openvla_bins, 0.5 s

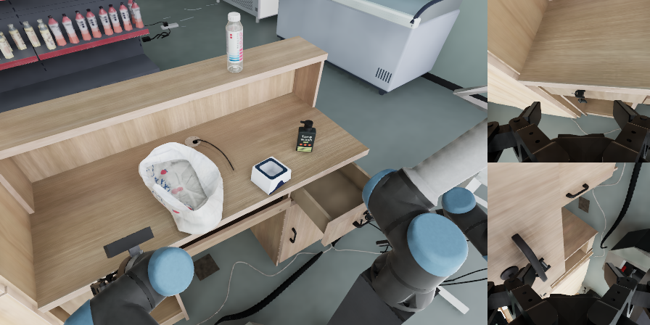R 453 238 1016, -85 26 45, 34 93 11, 85. L -292 262 692, -61 30 73, 69 -25 68, 85. Camera 777, 0 -70 -71

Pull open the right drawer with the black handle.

133 133 123 128 128 128 255 128 128 128 128 128 128 255
